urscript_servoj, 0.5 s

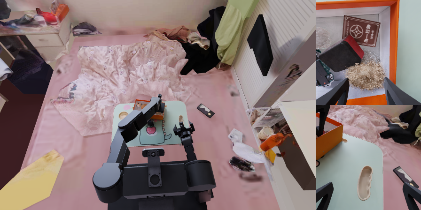R joints 4 11 5 -106 6 2 31, 442 -222 101, 94 1 -34, 12 -95 29, 99. L joints 64 8 -74 35 72 25 -70, 579 -58 71, 7 -13 -99, -26 -96 11, 47. Camera -150 -9 1304, 54 -3 -84, -7 -100 -1
servoj([0.0740, 0.1965, 0.0911, -1.8491, 0.1016, 0.0362, 0.5403]) # right
rq_move(2) # right
servoj([1.1221, 0.1360, -1.2943, 0.6052, 1.2538, 0.4319, -1.2163]) # left
rq_move(135) # left

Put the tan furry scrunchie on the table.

servoj([1.0996, 0.1615, -1.2987, 0.5324, 1.2555, 0.3896, -1.1932]) # left
